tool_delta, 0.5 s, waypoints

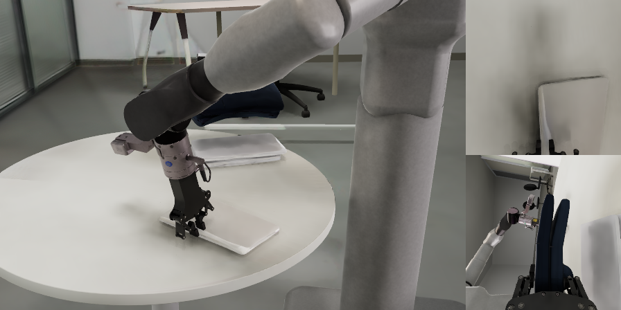R -5 384 1387, -30 15 -94, -5 98 17, 41. L -69 524 917, 17 96 22, 58 -28 76, 12. Camera 545, 0 38 92, 100 0 0

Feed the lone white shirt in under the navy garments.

R500500500500500500459 L500504491494504496488
